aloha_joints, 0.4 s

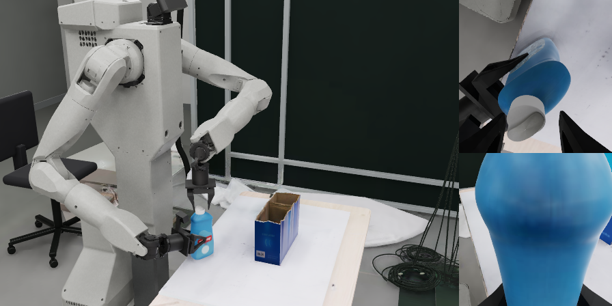R joints 31 -19 -6 95 -11 20 60, 332 -209 74, 49 85 -18, 87 -49 1, 42. L joints 70 5 -105 -98 -41 -54 69, 338 -204 194, 1 0 -100, 90 43 1, 46. Camera 986 -1642 965, -33 88 -34, 94 35 0
[1.223, 0.090, -1.829, -1.717, -0.722, -0.951, 1.196, 0.51, 0.541, -0.328, -0.111, 1.658, -0.191, 0.347, 1.053, 0.46]

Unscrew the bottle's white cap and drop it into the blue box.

[1.230, 0.089, -1.848, -1.717, -0.735, -0.946, 1.164, 0.22, 0.541, -0.328, -0.111, 1.659, -0.191, 0.346, 1.052, 0.35]
